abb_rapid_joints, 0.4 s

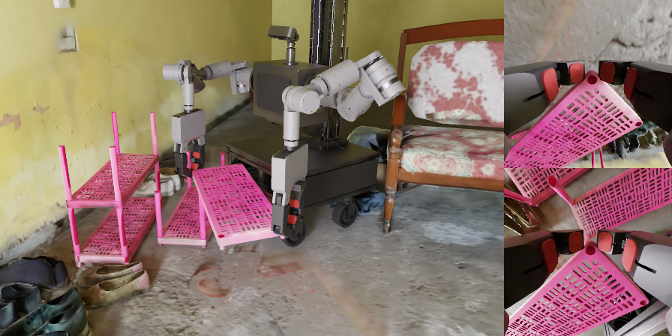R joints -7 100 39 -46 53 112 109, 451 -115 340, 2 -2 -100, -90 -44 -1, 3. L joints -56 41 76 -86 53 -69 56, 416 535 344, 0 0 -100, 91 41 0, 3. Camera 1239 1547 1042, -52 -78 -34, -83 56 0
T_ROB_R: MoveAbsJ [-6.8,99.7,39.4,-46.1,53.2,112.4,109.2], vmax, fine, tool0;
T_ROB_R: g_MoveTo 2.8;
T_ROB_L: MoveAbsJ [-56.0,40.9,75.6,-86.3,53.0,-69.4,56.2], vmax, fine, tool0;
T_ROB_L: g_MoveTo 2.7;

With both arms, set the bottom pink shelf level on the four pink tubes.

T_ROB_R: MoveAbsJ [-7.5,95.1,38.5,-51.8,55.8,113.9,110.0], vmax, fine, tool0;
T_ROB_R: g_MoveTo 0.0;
T_ROB_L: MoveAbsJ [-55.2,43.6,74.3,-87.9,51.4,-68.5,53.5], vmax, fine, tool0;
T_ROB_L: g_MoveTo 0.0;
